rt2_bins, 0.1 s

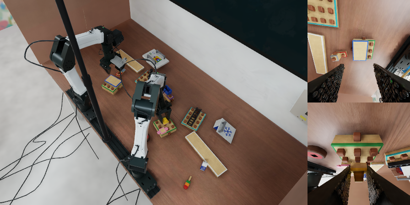R 276 -127 68, -9 -50 -86, 98 -22 3, 31. L 243 294 155, 1 0 -100, -96 -27 -1, 68. Camera -168 -549 1070, 38 44 -81, 76 -65 0

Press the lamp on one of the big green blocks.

0 128 128 128 128 128 128 255 128 128 128 128 128 128 68
